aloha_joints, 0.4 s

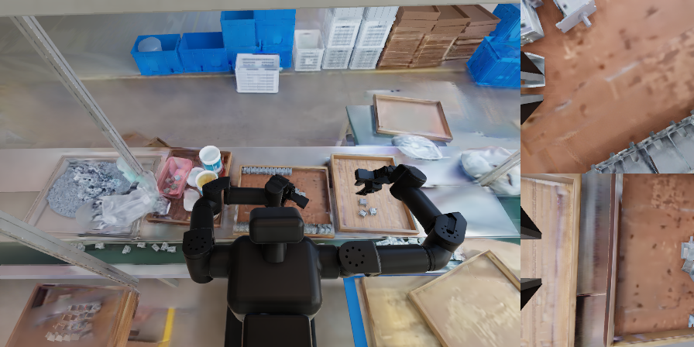R joints -99 -88 109 -97 -20 2 64, 421 -435 216, 17 34 -93, 98 -3 17, 39. L joints -70 12 -95 -100 -18 57 -82, 380 -58 113, 0 0 -100, -85 53 0, 14. Camera -198 20 1274, 56 3 -83, 1 -100 -2
[-1.230, 0.210, -1.651, -1.739, -0.306, 1.003, -1.428, 0.13, -1.730, -1.529, 1.901, -1.687, -0.350, 0.028, 1.111, 0.37]

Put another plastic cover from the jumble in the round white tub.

[-1.225, 0.207, -1.651, -1.733, -0.309, 1.000, -1.425, 0.00, -1.730, -1.529, 1.901, -1.687, -0.350, 0.028, 1.111, 0.36]
